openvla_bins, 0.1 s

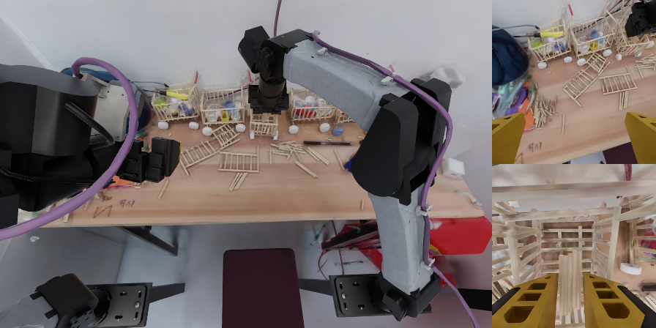R 57 -155 604, 1 15 99, 100 3 -1, 20. L -180 -39 365, 13 -31 94, 97 21 -7, 93. Camera 540, 3 -47 -88

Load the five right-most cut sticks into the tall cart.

128 128 128 128 128 128 43 128 128 128 128 128 128 255
